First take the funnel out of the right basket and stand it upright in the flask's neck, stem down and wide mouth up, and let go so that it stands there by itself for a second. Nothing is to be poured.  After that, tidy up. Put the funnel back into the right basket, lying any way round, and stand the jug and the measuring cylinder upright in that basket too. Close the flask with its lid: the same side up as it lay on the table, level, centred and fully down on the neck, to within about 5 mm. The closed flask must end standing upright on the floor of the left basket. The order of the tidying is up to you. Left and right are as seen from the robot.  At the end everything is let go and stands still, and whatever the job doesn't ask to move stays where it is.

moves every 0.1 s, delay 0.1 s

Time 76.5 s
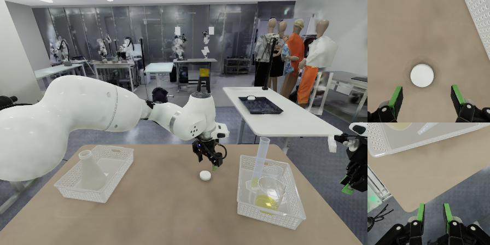C526 R630611352487599512555497583029e607520231 L526630402513599512569500427074e427538319

L497507501
L497510503498499502500
L498508503498500502500
L499506502
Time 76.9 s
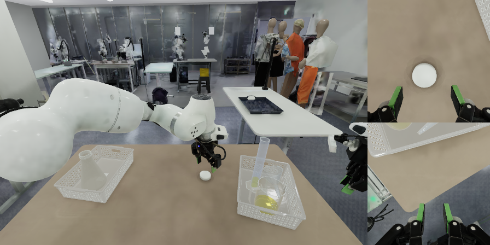C526 R630611352487599512555497583029e607520231 L524633402510599509569500428074e428540320

L499506502499499502500
L498507502499499502500
L499506502
L500502502
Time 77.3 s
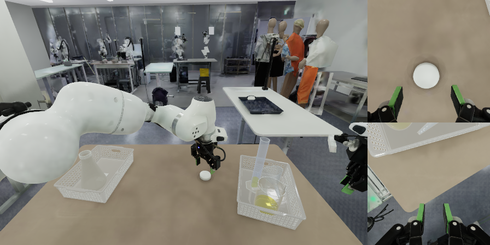C526 R630611352487599512555497583029e607520231 L524636402507599507570500428074e429542322

hold
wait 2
L501509502
L501516502
L502519502
